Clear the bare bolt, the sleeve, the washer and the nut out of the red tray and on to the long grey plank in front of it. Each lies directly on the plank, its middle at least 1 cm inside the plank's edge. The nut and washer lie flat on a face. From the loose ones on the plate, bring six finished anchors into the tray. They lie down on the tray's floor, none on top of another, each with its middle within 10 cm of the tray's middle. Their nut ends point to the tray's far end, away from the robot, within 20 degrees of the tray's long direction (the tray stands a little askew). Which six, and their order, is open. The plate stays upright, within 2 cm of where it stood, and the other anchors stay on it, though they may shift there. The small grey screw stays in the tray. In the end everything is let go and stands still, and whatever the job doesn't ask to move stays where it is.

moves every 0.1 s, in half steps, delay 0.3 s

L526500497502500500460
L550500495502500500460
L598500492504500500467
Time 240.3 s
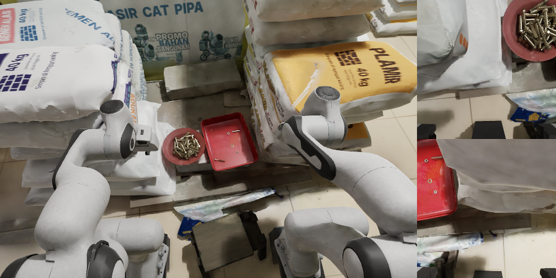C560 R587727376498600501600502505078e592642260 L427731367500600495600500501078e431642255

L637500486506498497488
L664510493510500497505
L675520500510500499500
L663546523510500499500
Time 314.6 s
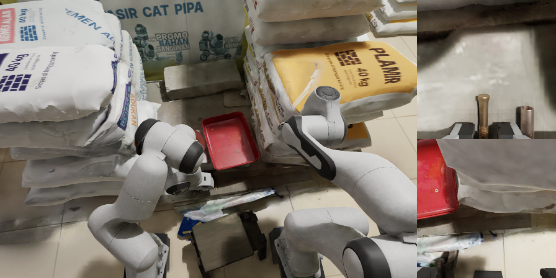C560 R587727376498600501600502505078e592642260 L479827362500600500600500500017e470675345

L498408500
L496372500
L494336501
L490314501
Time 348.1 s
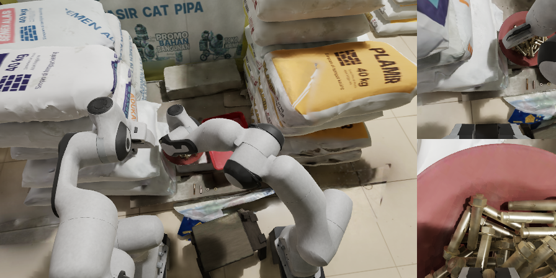C560 R464793410498600498589503545010e533679338 L427715363500600506600500500017e440651241

R507486493
R509486493
R509486493
R509488493
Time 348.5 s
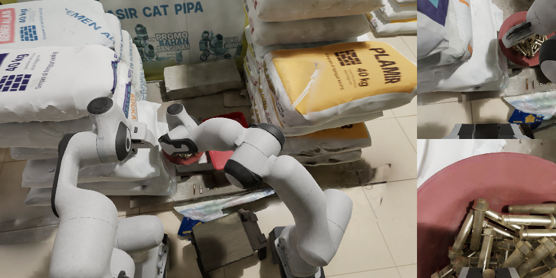C560 R463791411498600498589503545010e534678338 L427715363500600506600500500017e440651241

R509492493
R508498495
R506502497
R504504500
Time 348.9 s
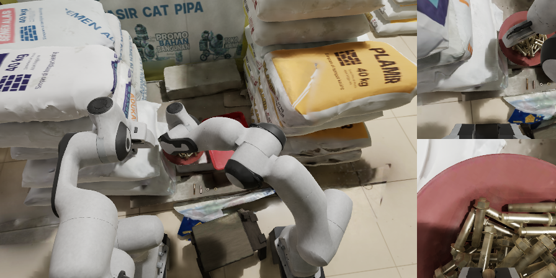C560 R463789410498600497589503545010e534677337 L427715363500600505600500500017e440650241

hold
hold
hold
hold
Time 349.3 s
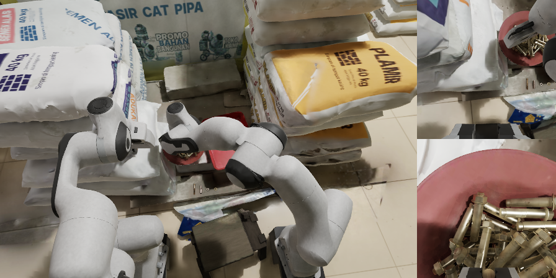C560 R464790409499600496589503545010e534676337 L427715363500600505600500500017e440650241

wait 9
R498476502
R498454502
R521440510498466498500
R548434513496434496500
R576452518491400493500
R597472522489384491500
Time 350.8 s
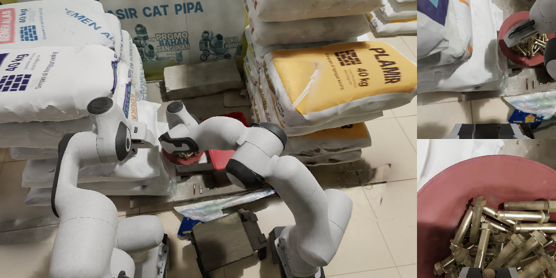C560 R464787410499600498588502547010e535675337 L427715363500600505600500500017e440650241

R605488519489374491500
R604498515489370489500
R600500512491368489500
R596498510493368489500
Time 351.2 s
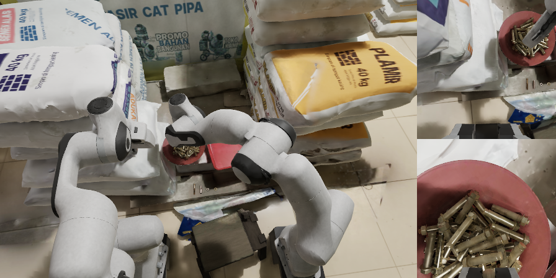C560 R475780417506600499549498587010e541670339 L427715363500600505600500500017e440650241

R592494511495368490500
R592494511497368492500
R594492512499368494500
R594492512500368496500
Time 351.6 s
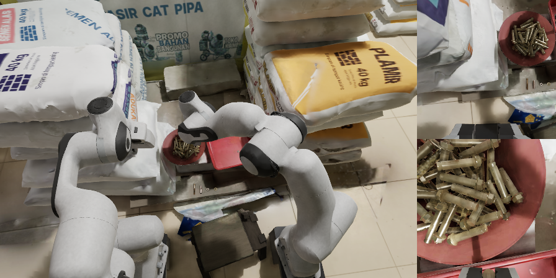C560 R488781421513599502490499600010e547667342 L427715363500600505600500500017e440650241

R596494512502366498500
R596494512504366498500
R596506510506366499500
R594518510506368499500
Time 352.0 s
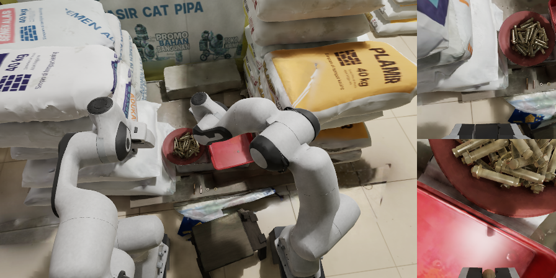C560 R504781427513598514423501564010e556663344 L427715363500600505600500500017e440650241

R579554506504388502500
R563588504504408502500
R532594499500444504500
R506594497498470504500
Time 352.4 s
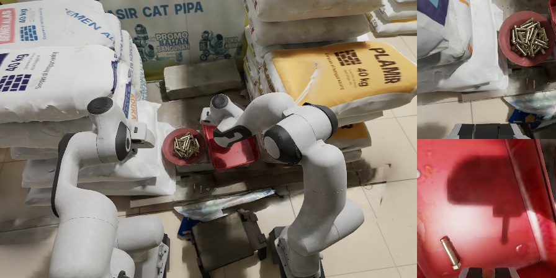C560 R518783431502597523400502501010e566661347 L427715363500600505600500500017e440650241

R488574497498486504500
R482550504498492504500
R487532511
R489524515
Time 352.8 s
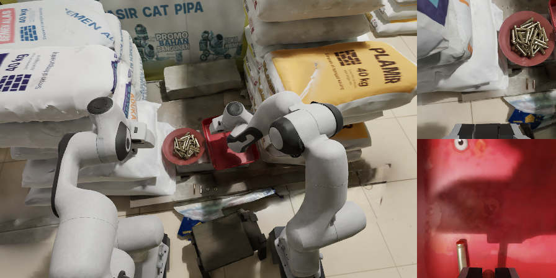C560 R524796429496597523402501478010e570665353 L427715363500600505600500500017e440650241

R491518515
R491516513
R493514513
R493514513
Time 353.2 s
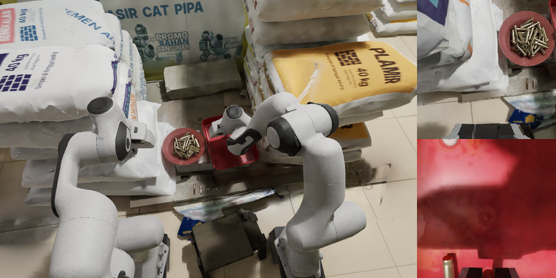C560 R523798429496597522403501477010e569668355 L427715363500600505600500500017e440650241

R493514513
R493514511
R495514511
R497510506
R498506504
hold
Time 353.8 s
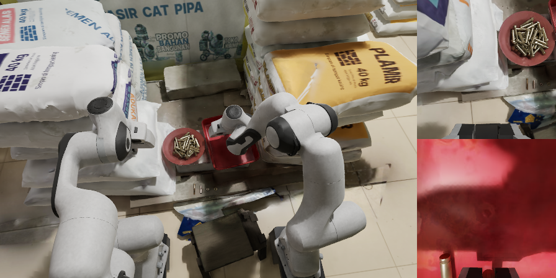C560 R522799430495597523403500476010e569669356 L427715363500600505600500500017e440650241

R502496502
R502494500
R502494498
R504496498
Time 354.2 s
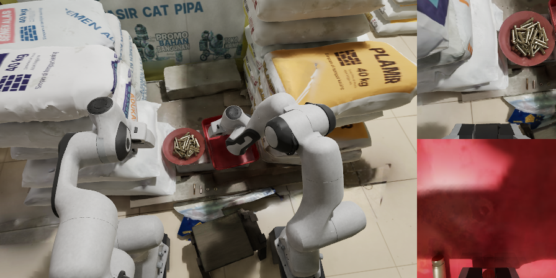C560 R522801431494597523403500476010e569670357 L427715363500600505600500500017e440650241

R504496498
R504496498
R504496498
R504496498
R502496498
R502496496
R502496496
R502496496
R502496496
R502496496
R500496496
R502496496
R502498496
R500498496
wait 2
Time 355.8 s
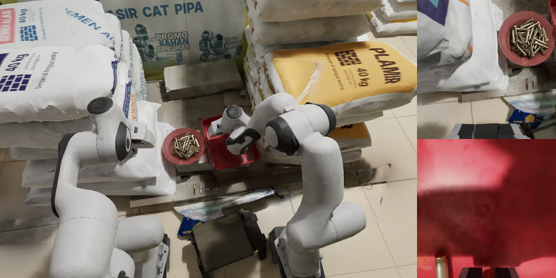C560 R522800431494597523403500476010e569670357 L427715363500600505600500500017e440650241

hold
hold
R500502500500502500514
R500502500500502500510
R500502500500502500506
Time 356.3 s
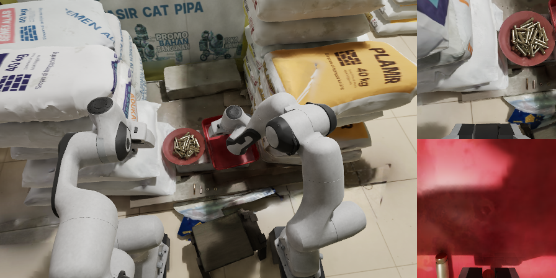C560 R522800431494597523403500476010e569670356 L427715363500600505600500500017e440650241

hold
hold
hold
hold
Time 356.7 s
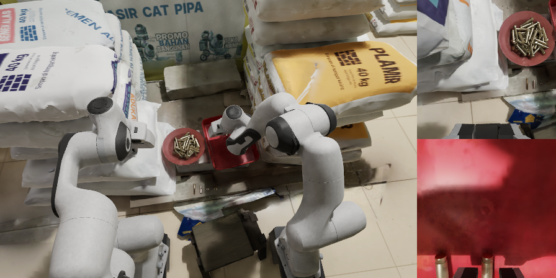C560 R522800431494597523403500476017e569669356 L427715363500600505600500500017e440650241

hold
R500478502
R500454502
R490412497500504500500
R483376490498508500500
R440384468494524499500
R402406446492538499500
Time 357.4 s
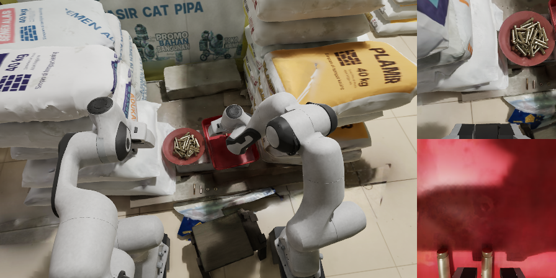C560 R522797431494597524403500476017e570667354 L427715363500600505600500500017e440650241

R366446429488550499500
R343482422486556499500
R336502428486558499500
R335510443488558501500
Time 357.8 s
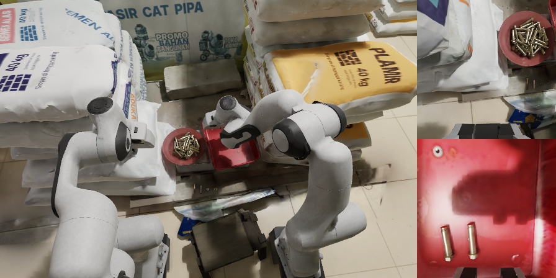C560 R511780427498597522400500491017e568660347 L427715363500600505600500500017e440650241

R349518459490548501500
R362530472492538501500
R392536487494524501500
R417540496496516500500
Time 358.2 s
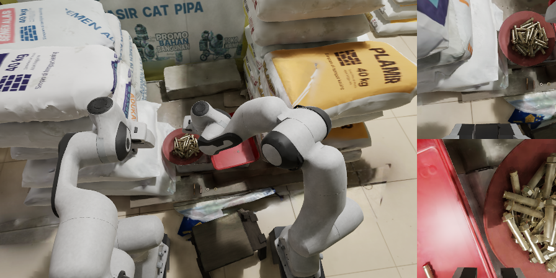C560 R488778413503599516402500519017e558660342 L427715363500600505600500500017e440650241

R448534507496510500500
R469526511496506500500
R479520512
R483514510
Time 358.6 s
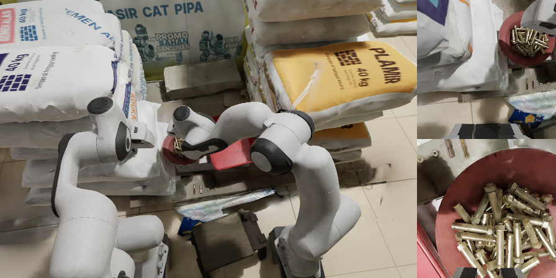C560 R476780409504599515404500527017e552664342 L427715363500600505600500500017e440650241

R483512508
R483514506
R484514506
R488512505
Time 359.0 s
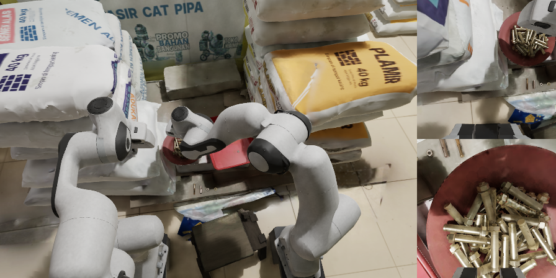C560 R475781410505599514404500529017e550666343 L427715363500600505600500500017e440650241

R492508503
R498502502
hold
R504494500
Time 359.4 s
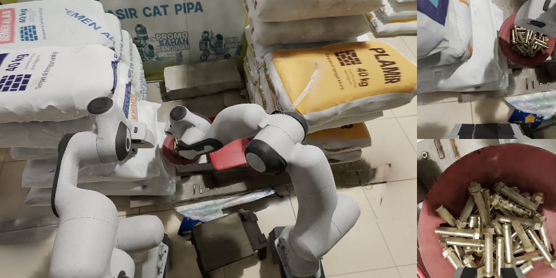C560 R473783410505599513405500530017e549667343 L427715363500600505600500500017e440650241

R504494500
R504496498
R504496498
R504496498
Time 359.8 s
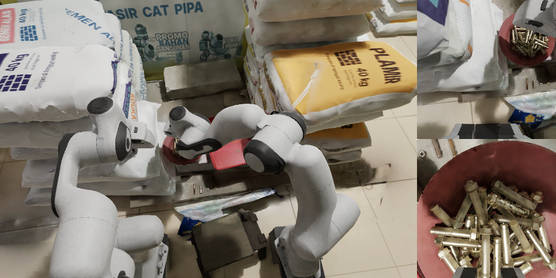C560 R472783411505599513405500530017e548668343 L427715363500600505600500500017e440650241

R504496498
R504496498
R504496498
R504496498
R504496498
R504496498
R504496498
R504498498
R504498498
R504500498
